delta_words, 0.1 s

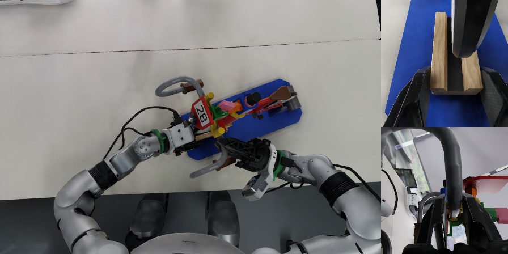R 53 632 62, -92 -26 30, 31 -94 13, 12. L 12 839 109, 82 49 28, 32 1 -95, 40. Camera 862, -1 99 15, 100 1 0

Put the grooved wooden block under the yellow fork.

R right 0 tipaway 0 close 12 L left 1 down 4 near 2 tipnear 1 close 40
